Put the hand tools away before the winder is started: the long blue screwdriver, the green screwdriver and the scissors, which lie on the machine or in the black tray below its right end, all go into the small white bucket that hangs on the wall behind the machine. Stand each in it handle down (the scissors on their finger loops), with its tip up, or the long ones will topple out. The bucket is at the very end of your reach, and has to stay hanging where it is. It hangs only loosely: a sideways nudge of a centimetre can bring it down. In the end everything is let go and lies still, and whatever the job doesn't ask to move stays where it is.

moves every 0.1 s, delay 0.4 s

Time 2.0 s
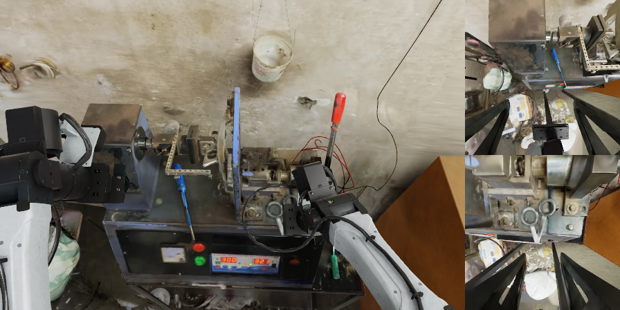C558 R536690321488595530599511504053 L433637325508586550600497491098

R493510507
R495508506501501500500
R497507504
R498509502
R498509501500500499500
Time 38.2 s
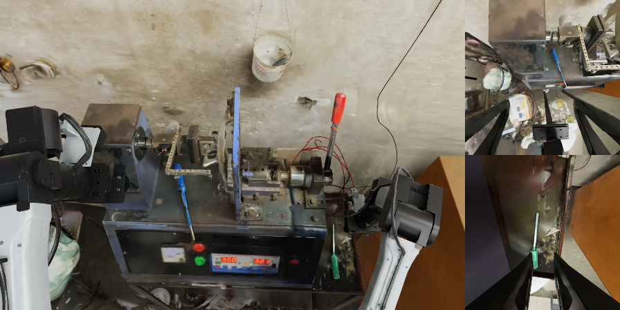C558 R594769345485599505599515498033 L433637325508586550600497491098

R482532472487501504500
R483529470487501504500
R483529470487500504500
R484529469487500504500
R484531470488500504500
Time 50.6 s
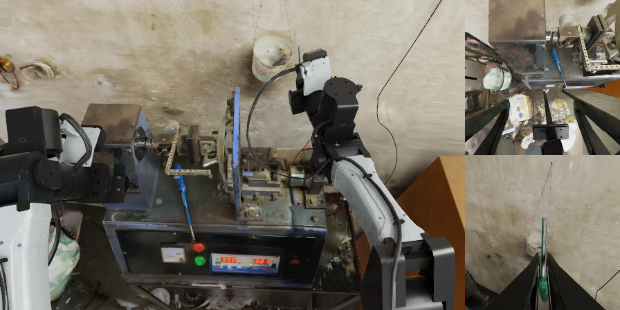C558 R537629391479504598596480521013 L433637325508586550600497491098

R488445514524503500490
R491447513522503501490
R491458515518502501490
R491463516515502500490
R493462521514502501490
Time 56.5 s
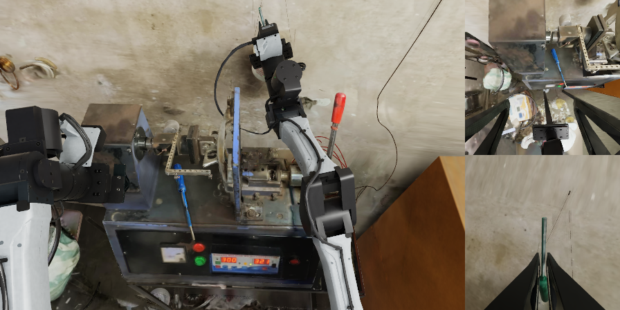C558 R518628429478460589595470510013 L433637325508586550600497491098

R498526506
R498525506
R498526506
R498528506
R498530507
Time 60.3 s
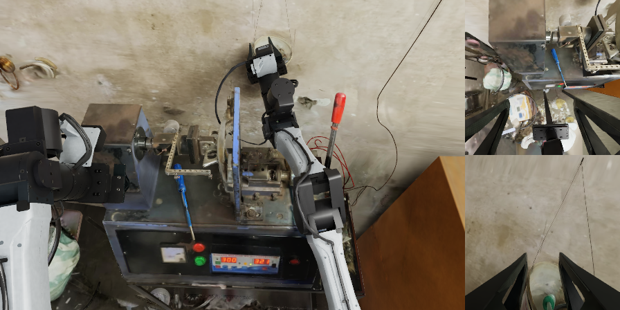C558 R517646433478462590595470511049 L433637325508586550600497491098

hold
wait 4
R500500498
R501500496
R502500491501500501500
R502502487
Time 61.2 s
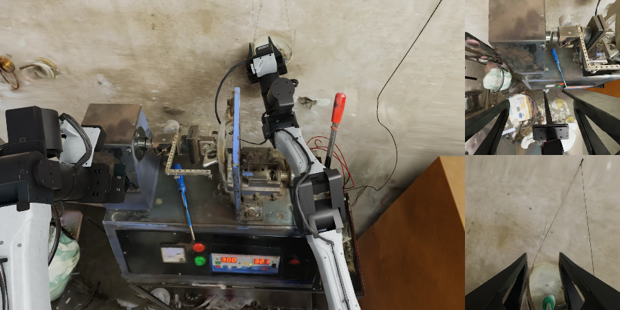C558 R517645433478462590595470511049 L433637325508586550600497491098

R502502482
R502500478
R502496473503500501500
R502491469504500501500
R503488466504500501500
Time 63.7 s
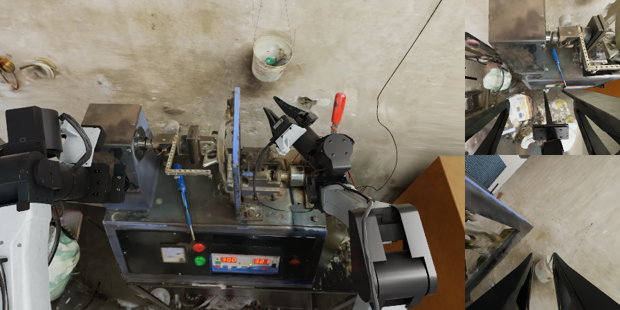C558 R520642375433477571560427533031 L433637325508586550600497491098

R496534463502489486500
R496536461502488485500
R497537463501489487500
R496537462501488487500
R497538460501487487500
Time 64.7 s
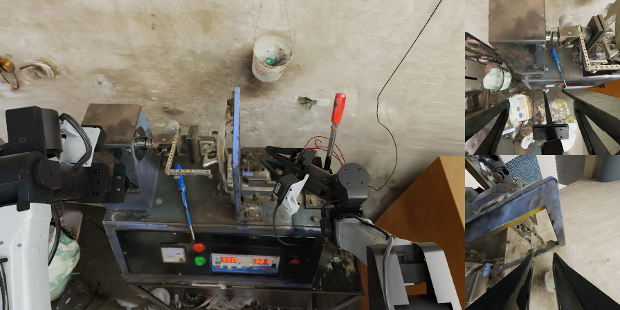C558 R515652348412494548523408531031 L433637325508586550600497491098

R486541460506488489500
R486539465505490490500
R477541470506491490500
R472541476507493489500
R470541479507495489500
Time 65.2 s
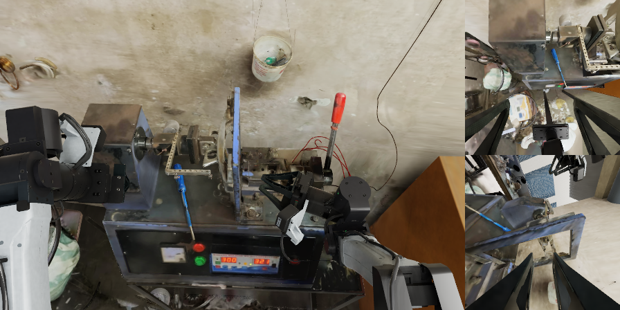C558 R513660334407502536507403524031 L433637325508586550600497491098

R471546485506499488500
R472551490505503488500
R474553493504504488500
R476553494505506487500
R478551494506508487500
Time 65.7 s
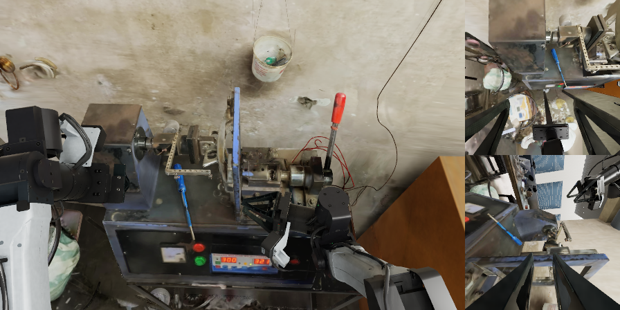C558 R502667324404508525493401508031 L433637325508586550600497491098

R480550494506508488500
R481552495506507488500
R482551498506507488500
R482548498506506488500
R483540503506504490500
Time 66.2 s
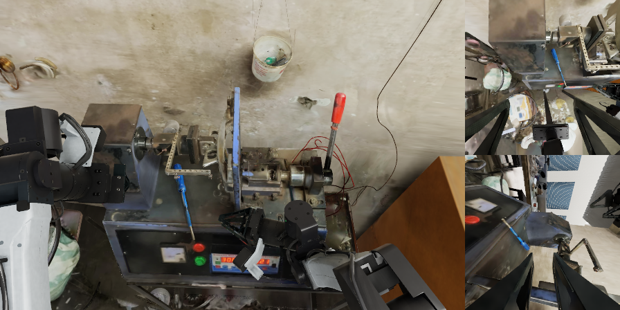C558 R488681320406519528480402499031 L433637325508586550600497491098

R485532508506503492500
R488527510505502494500
R491526505503501494500
R494525500501500495500
R496524499500500495500
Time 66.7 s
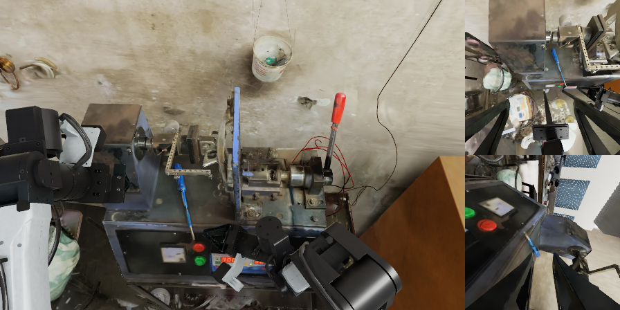C558 R478695319410529533467406494031 L433637325508586550600497491098

R498524499499499496500
R498524499499499496500
R498525498498499496500
R497524497498499496500
R497524497498499496500
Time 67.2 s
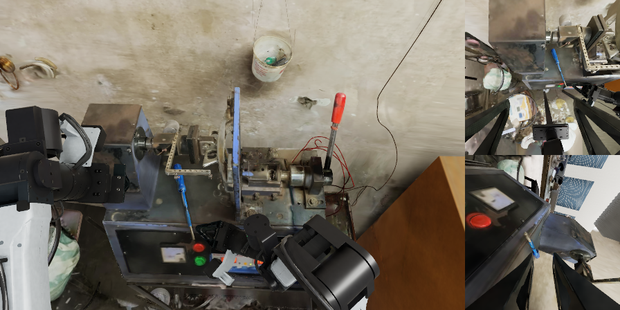C558 R473699322412530536464408488031 L433637325508586550600497491098

R499523496498499497500
R502522495497499497500
R504521493497499497500
R503519493497499497500
R503519493497499497500
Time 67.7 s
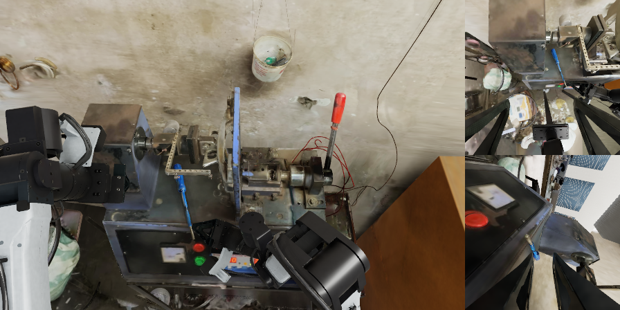C558 R471700324412531536463408486031 L433637325508586550600497491098

R504519493497499497500
R503517494497499497500
R502510495
R502505496
R502503496
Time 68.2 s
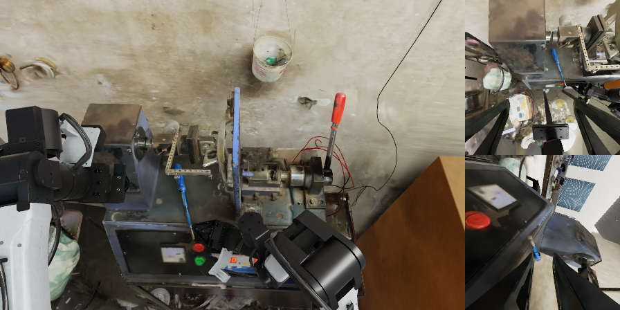C558 R471703324412532535462409486031 L433637325508586550600497491098

R501503496
R500502498
R500501499
hold
hold
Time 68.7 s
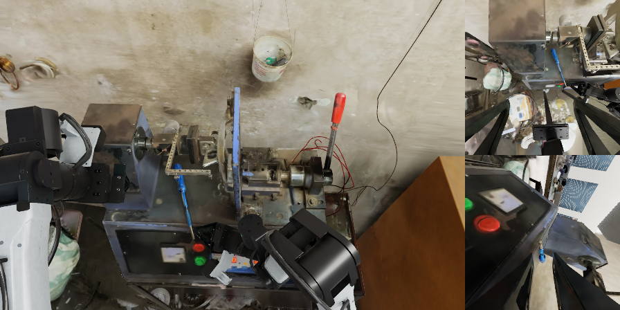C558 R472706323412534534460409488031 L433637325508586550600497491098

hold
R495503502500500500493
R491505504500499500493
R488505506
R487502508502499501500
R491499506
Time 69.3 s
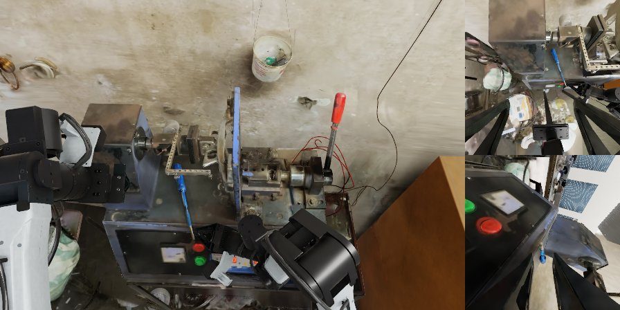C558 R471706322412534534460409488030 L433637325508586550600497491098

R492500505
R491499505
R489499506
R489499507
R492499506
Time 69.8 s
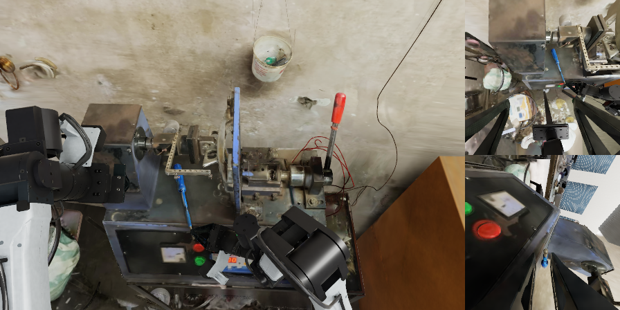C558 R469709323412535532460409488025 L433637325508586550600497491098

R495499506
R497499506
R498500506
R498499506
R498499506500502500476
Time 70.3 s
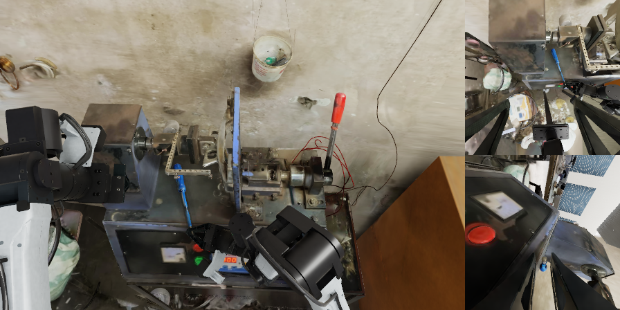C558 R466709324411534531461409486025 L433637325508586550600497491098

R499499505500502500476
R500501503499501500491
R501502501499501500495
R501502501499501500495
R501502500498501500495
hold
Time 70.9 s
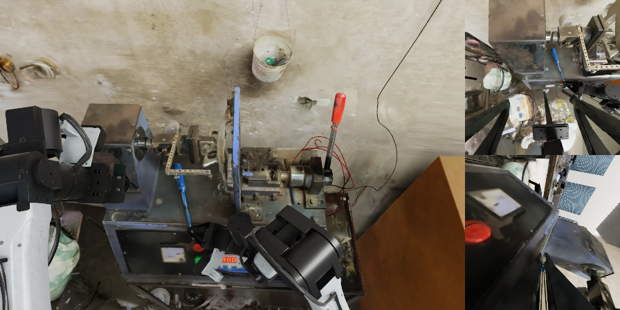C558 R465708325411533532461409485005 L433637325508586550600497491098

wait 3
R501502499
R501502499
R501502499
R501502499
R501502499
R501502499
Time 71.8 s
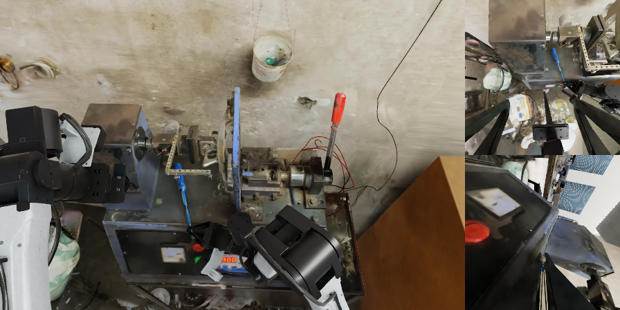C558 R465708325411532532461409486005 L433637325508586550600497491098

R501502499
R501502499
R501502499
R501497498
R502491496498500498495
R503483491496500497495
R505475486493501497495
R507467480491502499495
R507460475490503500495
R508455473489504503495
R507452472489505505495
R508451474488506507495
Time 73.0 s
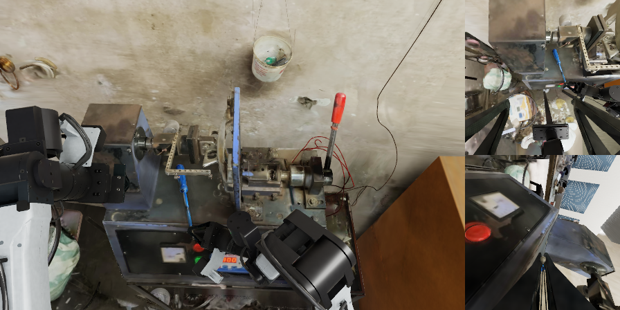C558 R466705323413537532459409492006 L433637325508586550600497491098

R509451475486507508495
R510451475484507509495
R511453475483508509495
R512457475481508509495
R513461475480507508495
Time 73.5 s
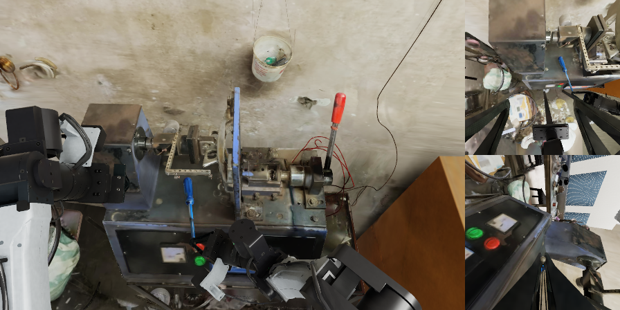C558 R470692312414542530460409515006 L433637325508586550600497491098

R514465477479507507495
R514467477479507506495
R515467478479507505495
R515463480479507506495
R517456484480509507495
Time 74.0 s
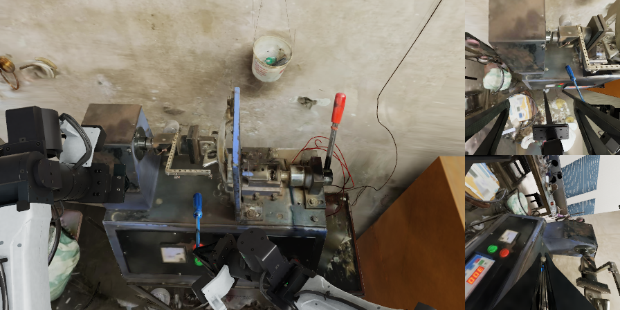C558 R476678302414543528471414543006 L433637325508586550600497491098

R520456485480510506495
R524451488481512507495
R528447492483514508495
R532442498486517509495
R535440502489518509495
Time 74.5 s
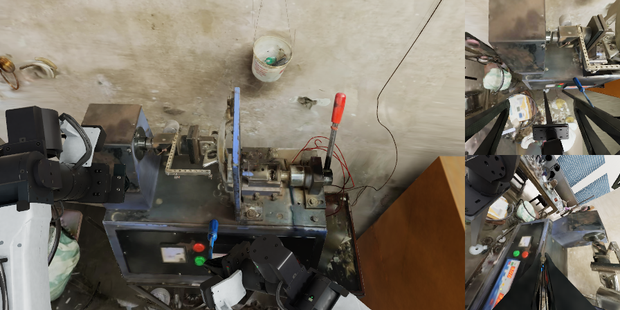C558 R483671294416549525481431570006 L433637325508586550600497491098

R535439510493520509495
R535439516496521509495
R533439525499522510495
R531438531502522510495
R526435540506522511495
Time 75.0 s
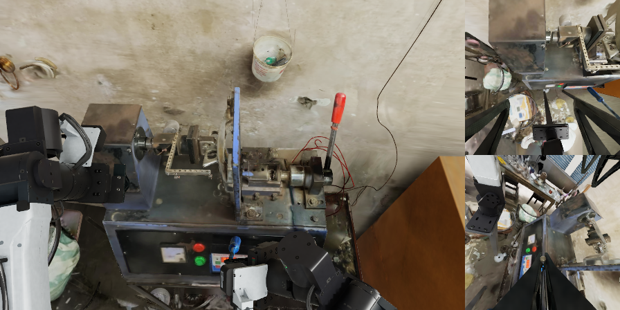C558 R496655293419550531503450587006 L433637325508586550600497491098

R522431545509521511495
R516433552510520512495
R513432555511518512495
R511431557514517513495
R506439540516511511495
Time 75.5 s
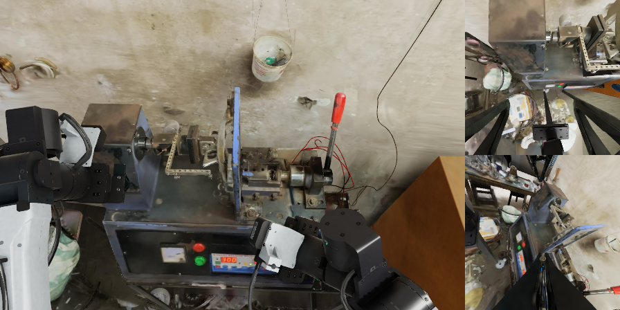C558 R510637304429546553536459584006 L433637325508586550600497491098

R506437540518510511495
R508431543519511511495
R506434536519508510495
R508433542520510510495
R510432544520511510495
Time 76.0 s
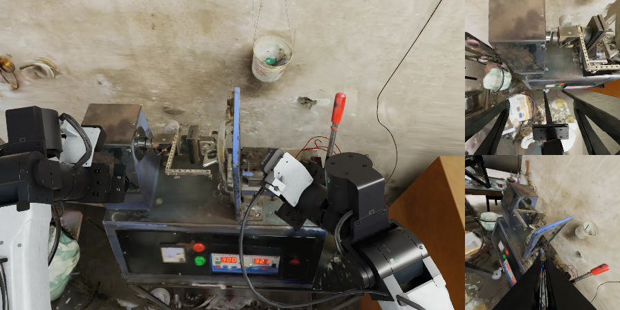C558 R515627324441544568558465573006 L433637325508586550600497491098

R509436536519509509495
R511433541521511509495
R512436537520510509495
R513432542521511510495
R514433542521512510495
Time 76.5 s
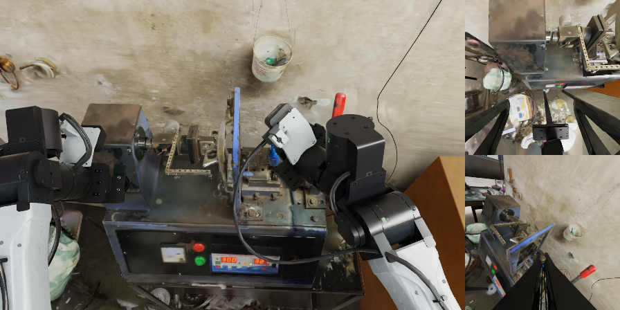C558 R517617340448537577571468563006 L433637325508586550600497491098

R511440527520509508495
R512441526520509508495
R514440529521510509495
R515437536521512510495
R514440541521512510495
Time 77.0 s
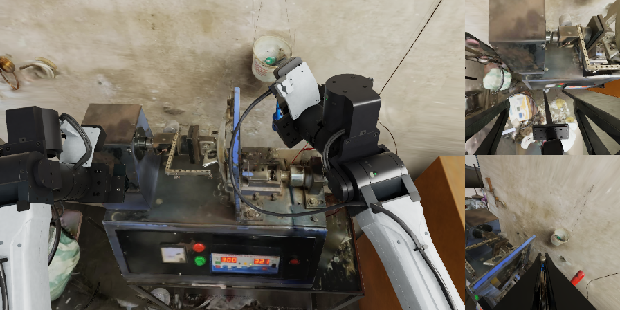C558 R520610356458529586581471550006 L433637325508586550600497491098

R512443541520511510495
R512444538519510510495
R509446537518508509495
R507448537518506507495
R505450527517505505495
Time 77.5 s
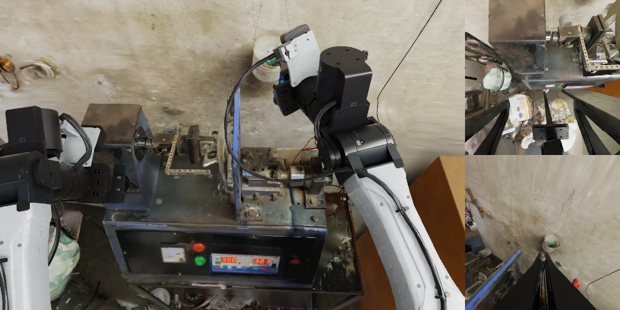C558 R523605370467522592589476537006 L433637325508586550600497491098

R503455527516503504495
R501458528515503503495
R499463531515502502495
R498472533513502501495
R497482533512501500495
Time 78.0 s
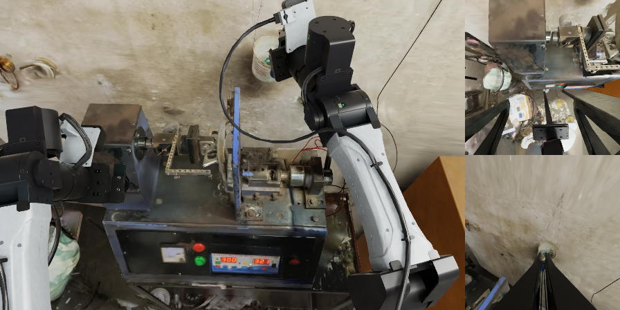C558 R524602387474516595594482528006 L433637325508586550600497491098

R497485531512501500495
R499481519511501499495
R500480514511501499495
R501476510512501500495
R501478509512500500495
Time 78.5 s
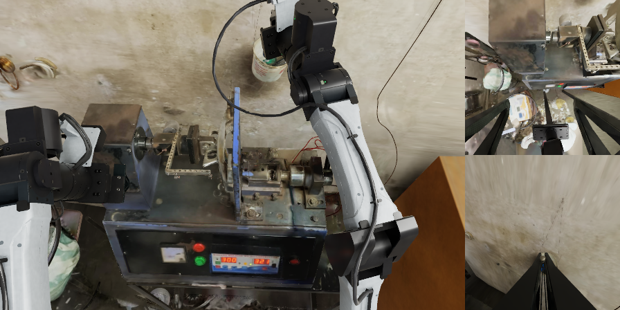C558 R520603402476511596595483526006 L433637325508586550600497491098

R501479510512500500495
R502474506513500499495
R502470503513500500495
R502467500513500500495
R502467501513500500495
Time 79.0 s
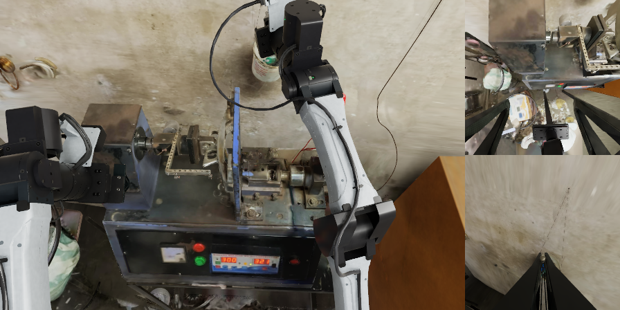C558 R519609410476512596595483526006 L433637325508586550600497491098

R502469502513500500495
R502472503512500499495
R502474502512500499495
R502472501512500499495
R503470499512500499495
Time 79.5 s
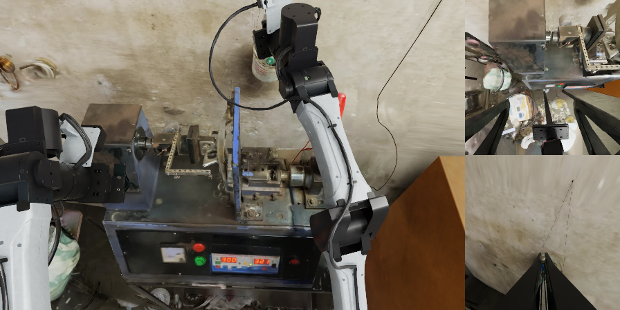C558 R518612413476512596595484526006 L433637325508586550600497491098

R503468499513500499495
R503468499513500499495
R503468499513500499495
R503470498512500499495
R502473498510500499495
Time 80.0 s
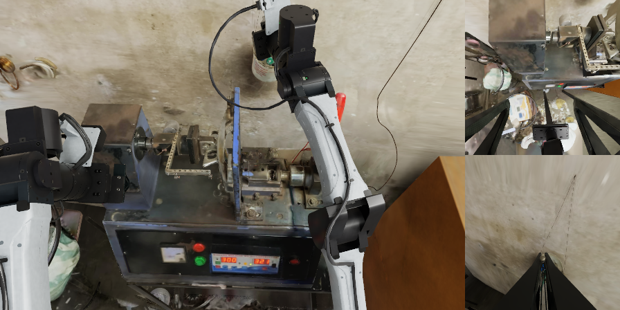C558 R518614414476513596595484526006 L433637325508586550600497491098

R502478498508500500495
R502482497506500500495
R502486497504500501495
R502489497
R501493497
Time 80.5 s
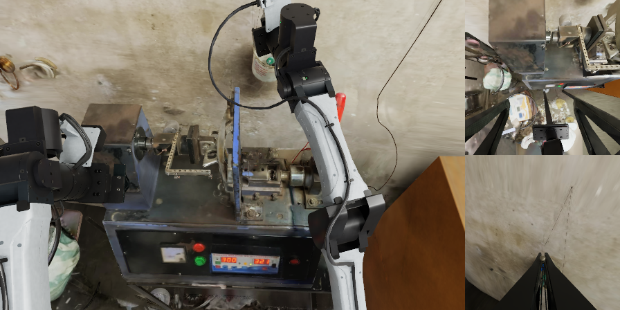C558 R518611415476507597595481525006 L433637325508586550600497491098

R501494497
R500497498
R500498498
hold
R500503500
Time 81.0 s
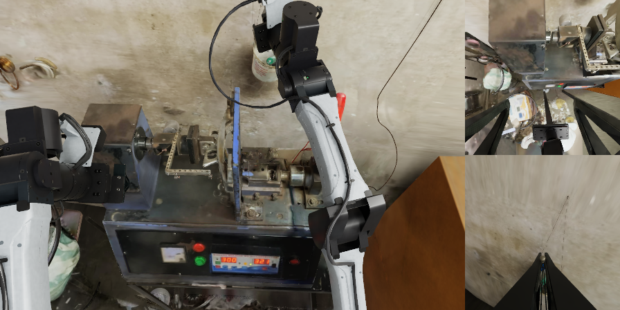C558 R518607415476503597595480524006 L433637325508586550600497491098

R500506500
R500505500
R499504501
R500505501
R500504500
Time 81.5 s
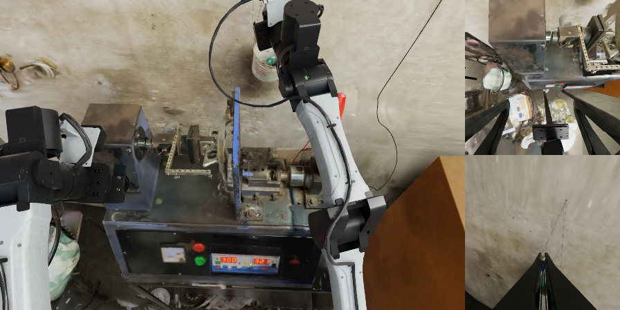C558 R518605414476501597595480523006 L433637325508586550600497491098

R500502501
hold
R500496499
R500496499
R500499501502500498495
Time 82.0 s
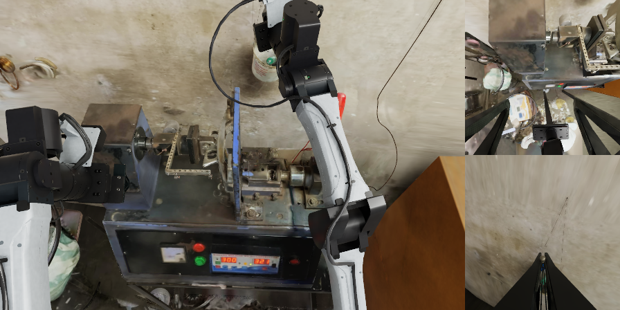C558 R518607414476503597595480524006 L433637325508586550600497491098

R501501502502500496495
R500508505501499495495
R500515509500499494495
R498522512500500495495
R496529515499500496495
R493537518497499496495
R493538518497499497495
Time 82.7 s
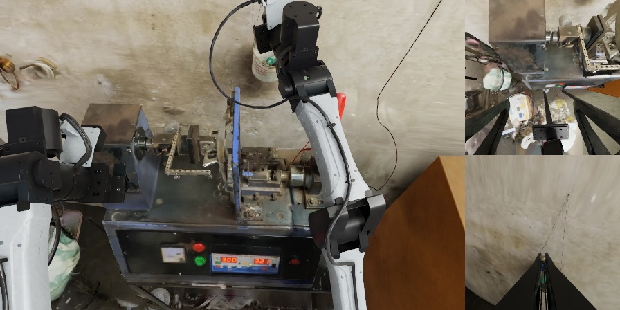C558 R519608415477504597595479524006 L433637325508586550600497491098

R493532517498499497495
R493533517497499497495
R493533516497499497495
R494531514497499497495
R494527512498499497495
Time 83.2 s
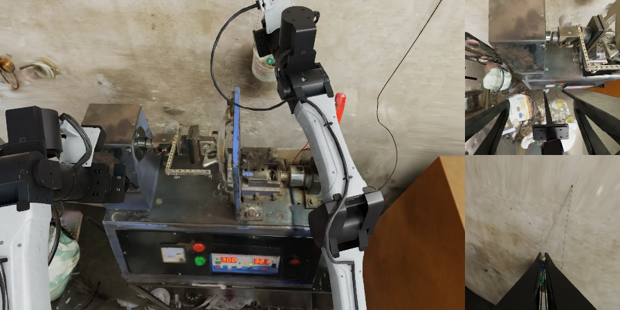C558 R519613417477506597595478524006 L433637325508586550600497491098

R494523510498499497495
R494525511498499497495
R494527512498499497495
R494527512498499498495
R494525512
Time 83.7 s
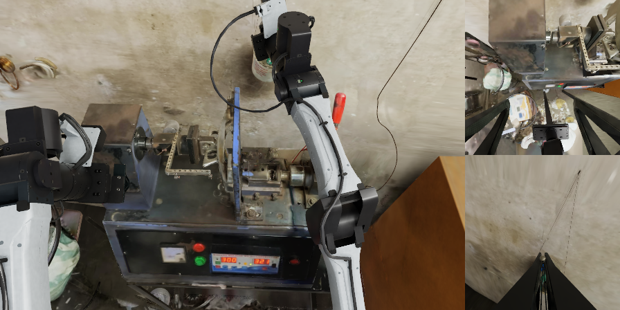C558 R518618420477508597594478524006 L433637325508586550600497491098

R495521510
R495519509
R495517508
R495517508
R495517508
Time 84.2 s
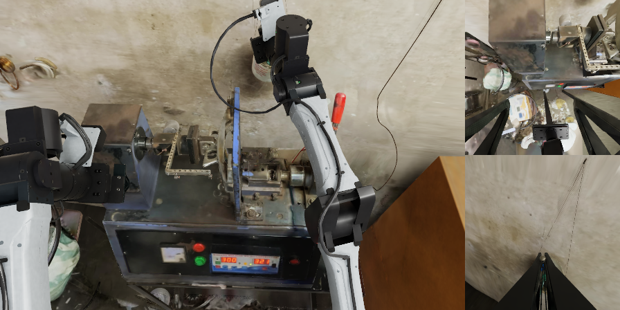C558 R518622421477509597594478525006 L433637325508586550600497491098

R495518508
R495516507
R497510504
hold
R500493499
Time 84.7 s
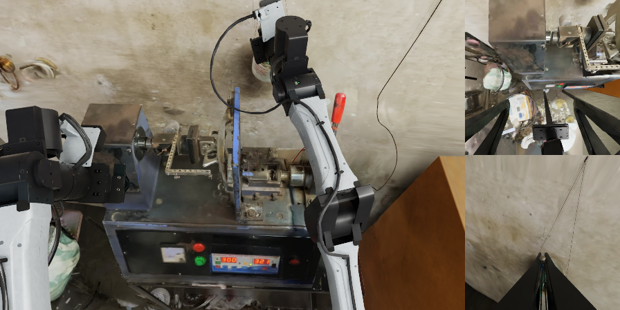C558 R517623422477509597594478525006 L433637325508586550600497491098

R501492498
R501493498
R500498499
hold
hold
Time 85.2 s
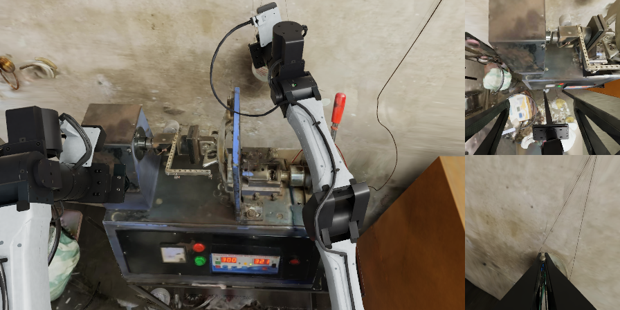C558 R517628424476511597594477526006 L433637325508586550600497491098

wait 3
R501499499499500500540
R501499499499500499540
R500499499499500500539
R499505499498500499513
R499512501496500499507
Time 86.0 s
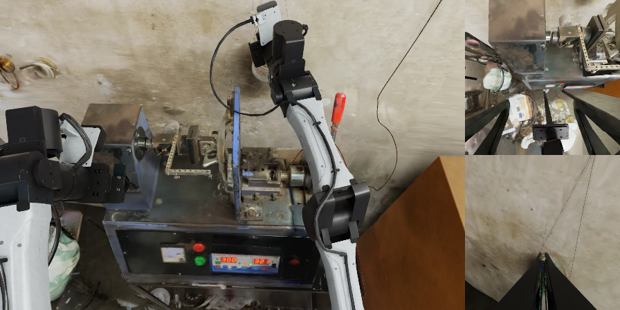C558 R517627424476510597594476525011 L433637325508586550600497491098

R500513501496500499500
R501510501497501499500
R500508501
R500507501
R501505501
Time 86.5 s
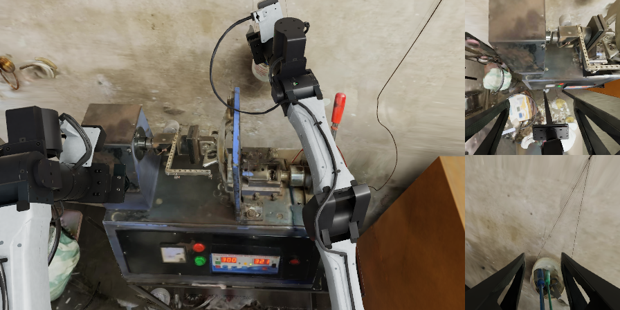C558 R517624424476508597594476525056 L433637325508586550600497491098

hold
R501497500
R500495499
R500495499
R500495499
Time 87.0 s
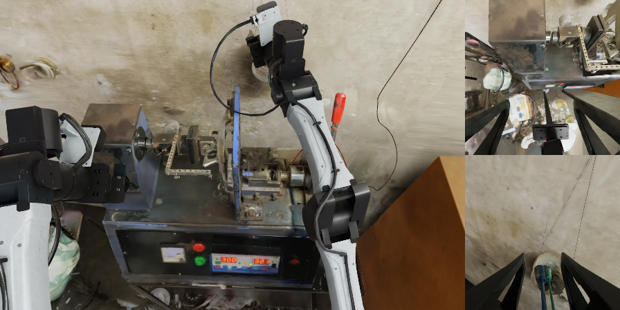C558 R517628424476511596594476526056 L433637325508586550600497491098

R501495500
R501495500
R501495500
R500497500
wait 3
R501497497
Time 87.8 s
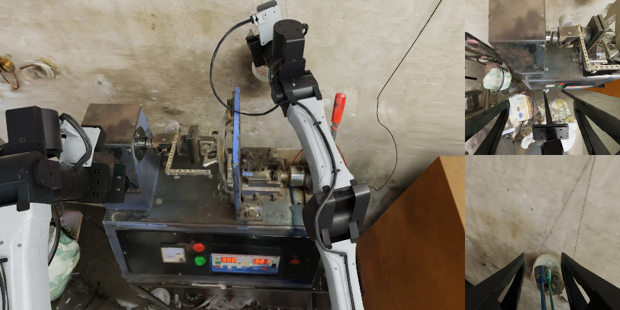C558 R517627424476511597594476526056 L433637325508586550600497491098

R501493494
R502490489
R503484485
R505475479
R506464475506500502500
R506465471506500502500
R507466470507499502500
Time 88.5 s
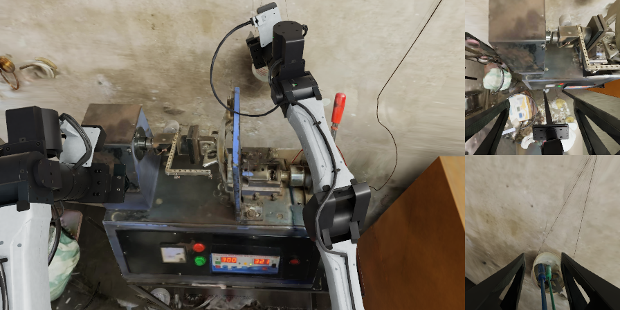C558 R517629423477514596594476526056 L433637325508586550600497491098

R507470469506499502500
R508475468505499502500
R508479465505499502500
R509481463505499502500
R510482461505499502500
